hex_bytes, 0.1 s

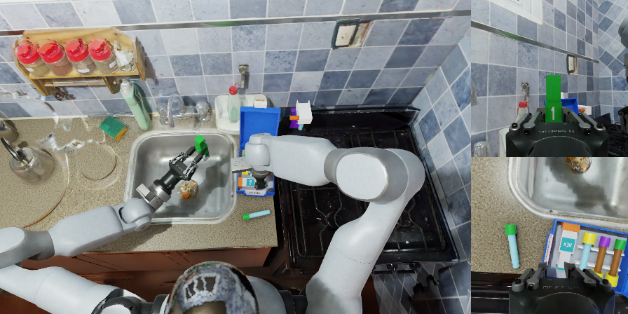R 58 1048 396, 1 100 7, -11 -7 99, 29. L -132 920 478, 68 -15 72, 73 0 -69, 26. Camera 1143, -2 90 43, 100 2 0

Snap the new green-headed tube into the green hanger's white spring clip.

81475A82382E8097CFB55800800800800800800FFF
